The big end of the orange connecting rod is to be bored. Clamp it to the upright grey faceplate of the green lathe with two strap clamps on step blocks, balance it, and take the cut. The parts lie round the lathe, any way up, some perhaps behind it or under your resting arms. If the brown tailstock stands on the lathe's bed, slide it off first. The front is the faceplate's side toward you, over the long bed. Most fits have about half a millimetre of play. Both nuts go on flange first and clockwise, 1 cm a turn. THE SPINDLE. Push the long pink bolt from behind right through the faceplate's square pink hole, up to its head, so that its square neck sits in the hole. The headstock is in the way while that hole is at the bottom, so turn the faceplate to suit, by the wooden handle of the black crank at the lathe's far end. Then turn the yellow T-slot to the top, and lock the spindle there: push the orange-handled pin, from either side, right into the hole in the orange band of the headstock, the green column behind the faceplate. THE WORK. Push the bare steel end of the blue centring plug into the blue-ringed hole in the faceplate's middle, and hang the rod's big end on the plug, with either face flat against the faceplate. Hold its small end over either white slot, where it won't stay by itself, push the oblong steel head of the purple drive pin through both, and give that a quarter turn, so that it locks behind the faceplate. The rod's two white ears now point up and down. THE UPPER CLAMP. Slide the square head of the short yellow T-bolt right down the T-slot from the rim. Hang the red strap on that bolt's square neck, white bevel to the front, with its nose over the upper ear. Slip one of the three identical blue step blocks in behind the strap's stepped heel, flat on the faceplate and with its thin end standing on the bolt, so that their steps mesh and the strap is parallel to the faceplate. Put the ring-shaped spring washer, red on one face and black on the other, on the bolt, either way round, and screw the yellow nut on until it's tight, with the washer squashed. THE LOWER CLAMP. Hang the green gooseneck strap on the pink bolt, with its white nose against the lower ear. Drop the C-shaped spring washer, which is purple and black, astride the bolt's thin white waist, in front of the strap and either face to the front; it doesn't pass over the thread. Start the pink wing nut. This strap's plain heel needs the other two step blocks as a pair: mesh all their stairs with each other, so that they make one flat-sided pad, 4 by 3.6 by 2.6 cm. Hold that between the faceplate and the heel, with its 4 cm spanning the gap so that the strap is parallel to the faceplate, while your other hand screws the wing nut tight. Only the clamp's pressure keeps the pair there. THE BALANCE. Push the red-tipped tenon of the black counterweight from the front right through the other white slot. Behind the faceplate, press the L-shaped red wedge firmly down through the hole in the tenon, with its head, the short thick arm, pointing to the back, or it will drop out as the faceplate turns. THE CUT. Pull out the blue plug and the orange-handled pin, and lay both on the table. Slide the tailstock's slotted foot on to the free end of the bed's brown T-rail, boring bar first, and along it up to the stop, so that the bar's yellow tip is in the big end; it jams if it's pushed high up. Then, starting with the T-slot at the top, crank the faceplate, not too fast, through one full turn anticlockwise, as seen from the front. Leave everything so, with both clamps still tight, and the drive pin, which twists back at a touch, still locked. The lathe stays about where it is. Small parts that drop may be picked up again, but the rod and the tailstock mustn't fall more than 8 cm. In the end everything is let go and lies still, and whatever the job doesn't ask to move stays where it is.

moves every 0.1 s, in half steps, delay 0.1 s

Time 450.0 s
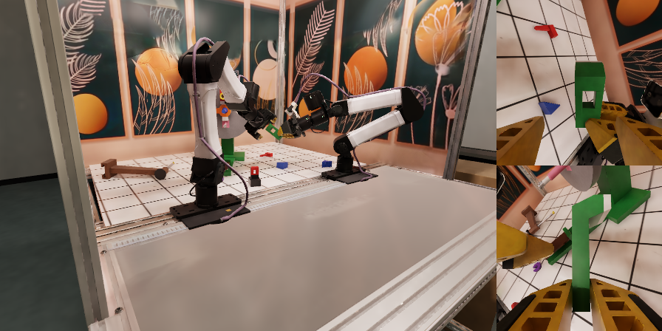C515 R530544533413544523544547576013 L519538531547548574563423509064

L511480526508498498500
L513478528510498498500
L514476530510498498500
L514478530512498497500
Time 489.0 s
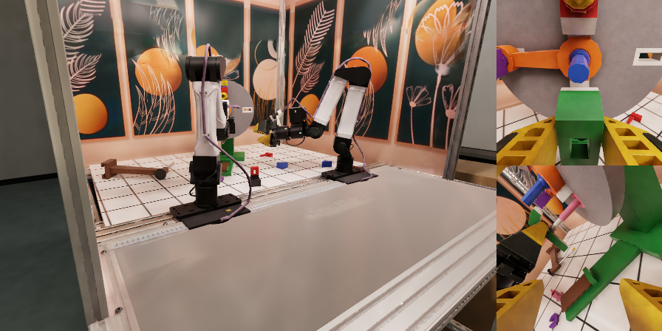C515 R506545540404511527527567569069 L474531542500498600600498500034

L500500500500500500490
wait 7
L506504492498502500490
L511506485
L508506483
L507504480
L507498478
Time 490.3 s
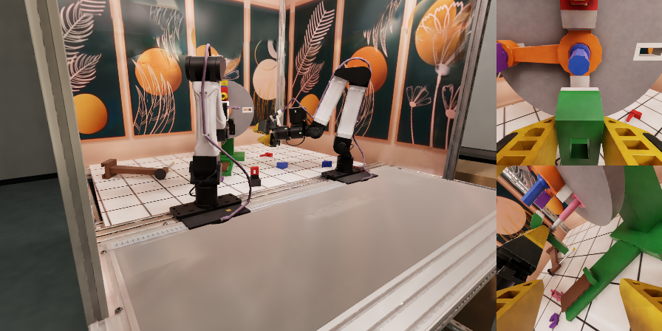C515 R506545540404511527527567569069 L473533541500499600600498500034

L508496475
L508496475
L508496475
L507494480
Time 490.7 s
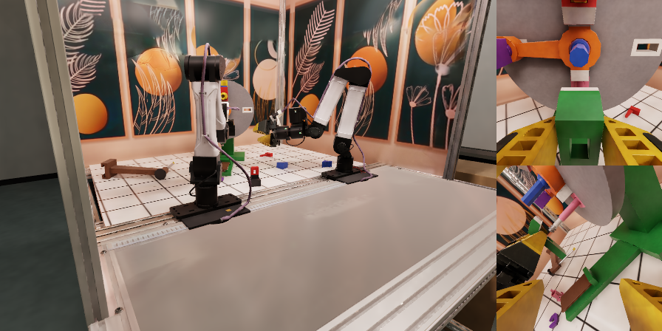C515 R506545540404511527527567569069 L474534539500500600600498500034

L506490484
L508488490
L506486492
L506488492
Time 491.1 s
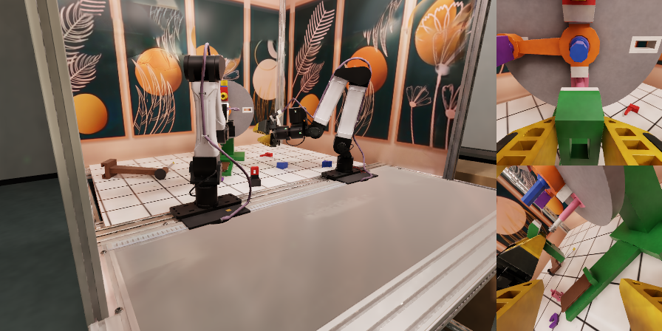C515 R506545540404511527527567569069 L474534537501501600600498499034

L506488492
L507488494
L503490497
L500492498
L496494499
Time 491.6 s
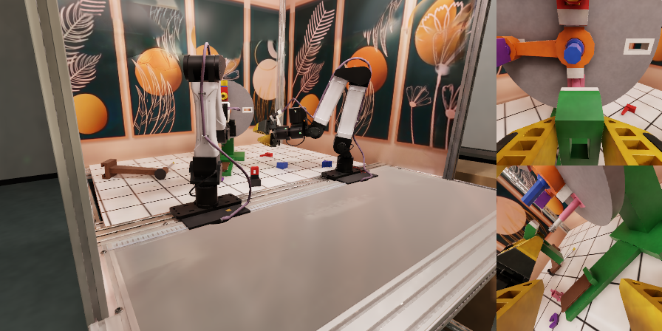C515 R506545540404511527527567569069 L475534537502500600600498498034

L496494499
L498494500
L498496500
hold
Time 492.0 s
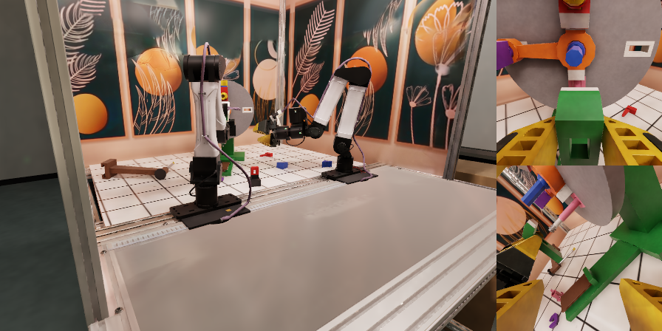C515 R506545540404511527527567569069 L475533536501499600600498499034

hold
L498498507
L497498513
L497498519
L496498524
L497496530
L498500533
L497508530
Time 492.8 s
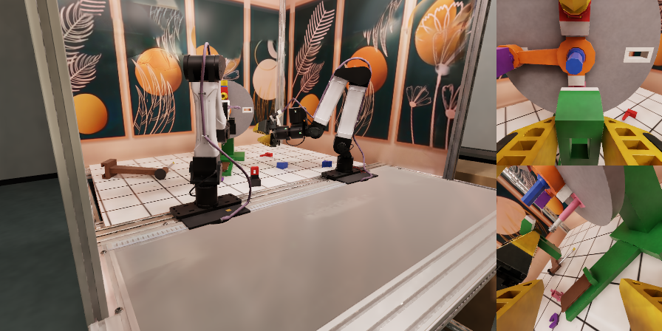C515 R506545540404511527527567569069 L475531538501497600600498499034

L498514523494500501490
L496516517494502501490
L496516517494502500490
L496516517494502500490
L496514517494500500490
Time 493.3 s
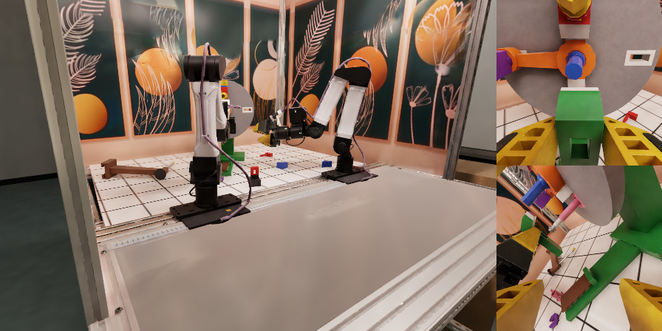C515 R506545540404511527527567569069 L475531539501496600600498499034

L498516515494500501490
L500516508494502501490
L501516504494502501490
L502512501
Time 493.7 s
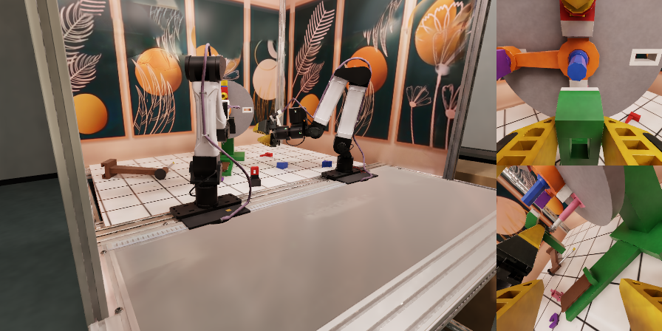C515 R506545540404511527527567569069 L474531541500497600600498500034

L504506501
L504506501
hold
hold
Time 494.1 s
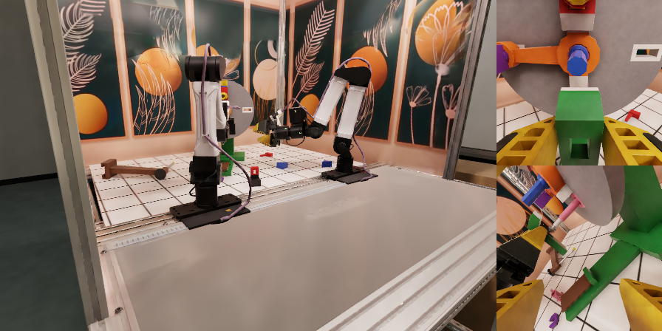C515 R506545540404511527527567569069 L474532541501499600600498499034

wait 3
L501498504
L501498506
L502500508
L502500508
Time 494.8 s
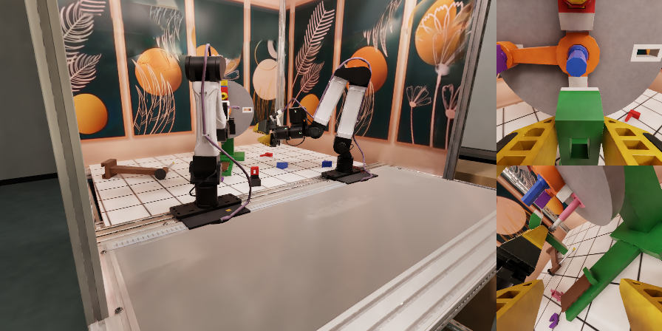C515 R506545540404511527527567569069 L474532541501499600600498499034

L502502508
L502500508
L501500510
L501500510
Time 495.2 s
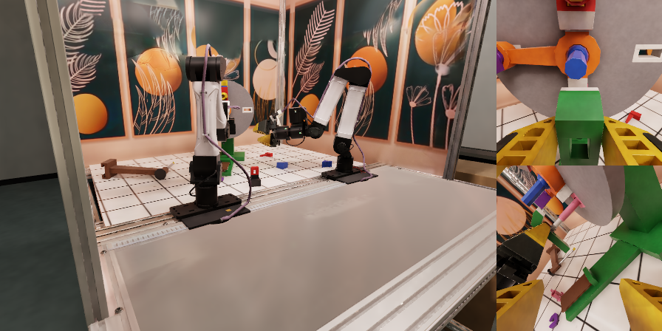C515 R506545540404511527527567569069 L474532543501499600600498499034

L501502512
L500502515
L500502516
L498500517
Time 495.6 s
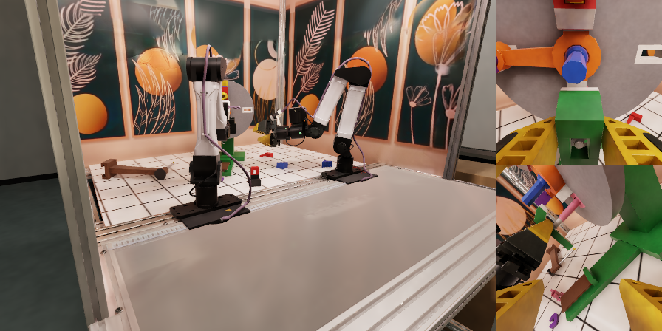C515 R506545540404511527527567569069 L474532545501499600600498499034

L499502511
L497502511
L497502511
L496502509
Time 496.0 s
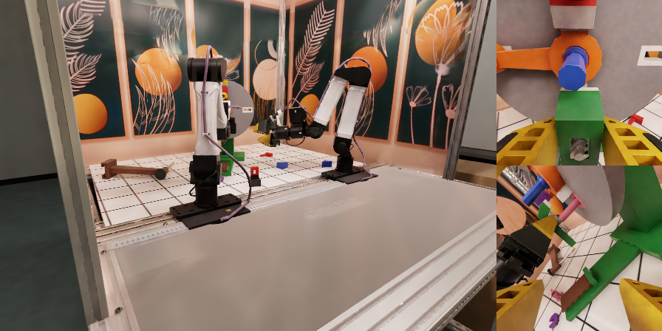C515 R506545540404511527527567569069 L475532547501499600600498499034

L495502512
L495502514
L495502512
L495502512
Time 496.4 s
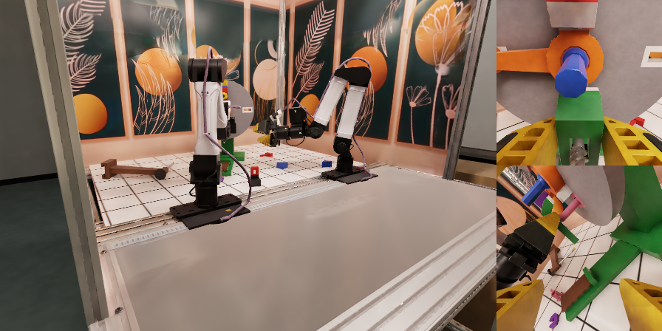C515 R506545540404511527527567569069 L475532549502499600600498498034

L495502512
L493504512
L494504510
L497502505
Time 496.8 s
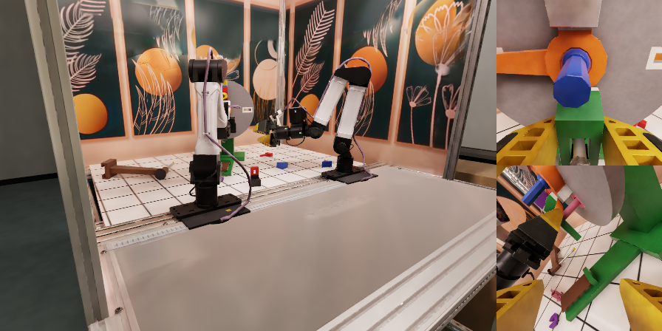C515 R506545540404511527527567569069 L474532551501499600600498499034

L496502501
L496502501
L496502501
L496502501
L496502501
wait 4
L498506500
L499510502
L500510502
hold
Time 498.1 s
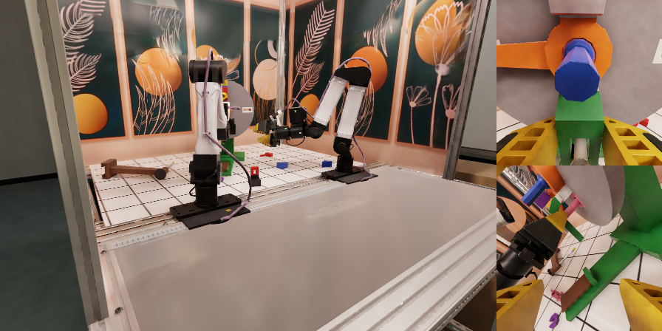C515 R506545540404511527527567569069 L474534552501500600600498499034

hold
hold
L500498500502500500527
L500498500502500500527
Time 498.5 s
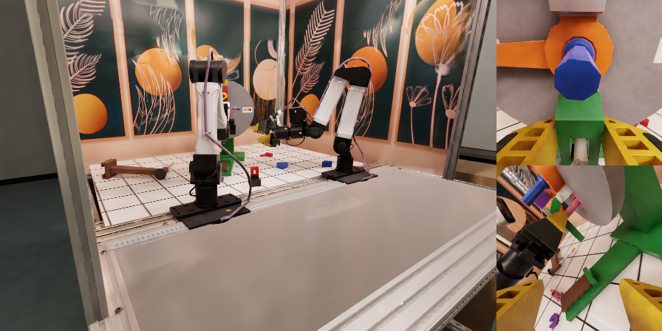C515 R506545540404511527527567569069 L474534552501500600600498499037

L500498498502500500518
L501500498
hold
L500504498
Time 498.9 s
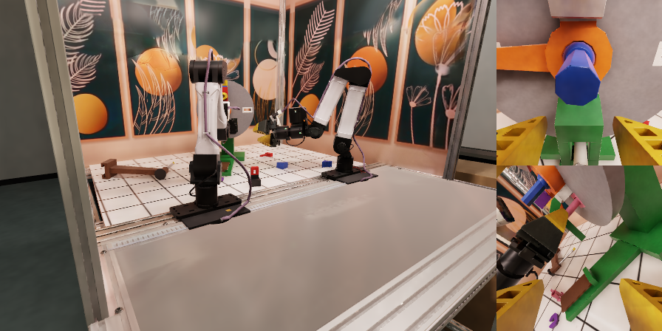C515 R506545540404511527527567569069 L474534552501499600600498499059

L503506470
L504508443
L502514421485500500500
L502500413480500501500
